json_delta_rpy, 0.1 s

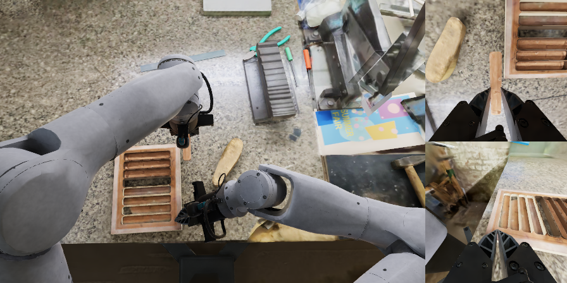R 225 47 29, -16 77 -62, 98 20 0, 0. L 446 26 61, 1 0 -100, -3 100 0, 17. Camera 159 -37 787, 34 -1 -94, -3 -100 0

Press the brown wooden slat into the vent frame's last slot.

{"right": {"position": {"x": 0.2, "y": -0.2, "z": -0.4}}, "left": {"position": {"x": -0.5, "y": 0.6, "z": 1.3}, "grip": 0.12}}
